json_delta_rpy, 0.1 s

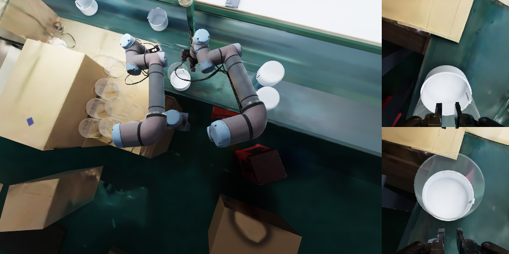R 365 147 260, -3 24 -97, 99 14 0, 20. L 337 355 260, 5 -34 -94, 99 15 0, 20. Camera -112 -1 1208, 6 9 -99, 15 -99 -8

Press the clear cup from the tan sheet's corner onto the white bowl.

{"done": true}
